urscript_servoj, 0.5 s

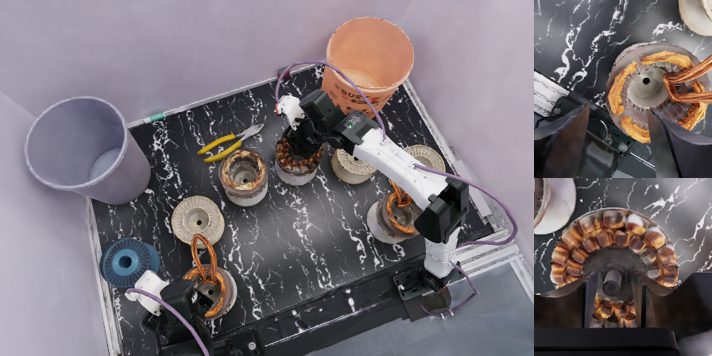R joints 25 120 112 -48 -10 -10, 456 -69 155, 43 39 -82, 64 -77 -3, 32. L joints -5 49 63 -79 -20 -33, 149 332 210, 46 30 -84, 54 -84 0, 58. Camera 122 145 1045, 29 -11 -95, -33 -94 0
servoj([0.4334, 2.0923, 1.9504, -0.8387, -0.1818, -0.1823]) # right
rq_move(161) # right
servoj([-0.0853, 0.8481, 1.1033, -1.3724, -0.3414, -0.5773]) # left
rq_move(86) # left

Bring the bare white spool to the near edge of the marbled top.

servoj([0.4371, 2.1072, 2.0338, -0.9290, -0.1676, -0.1933]) # right
rq_move(255) # right
rq_move(88) # left
